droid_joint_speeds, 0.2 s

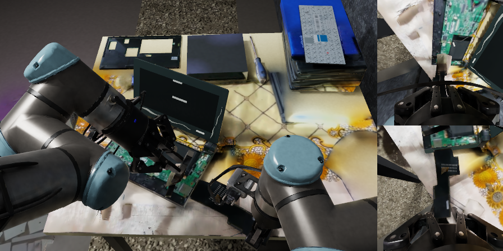R joints 103 -101 153 -143 -90 -223, 226 -109 22, 1 1 -100, 83 -56 0, 54. L joints 58 -96 140 -149 -125 74, 321 75 144, -12 -59 -80, 94 -33 10, 19. Camera 1 4 716, 59 7 -81, 4 -100 -6

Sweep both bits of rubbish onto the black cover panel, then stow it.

[0.00, 0.00, 0.00, 0.00, 0.00, 0.00, 0.83, -0.05, 0.00, 0.04, -0.13, 0.03, -0.17, 1.00]
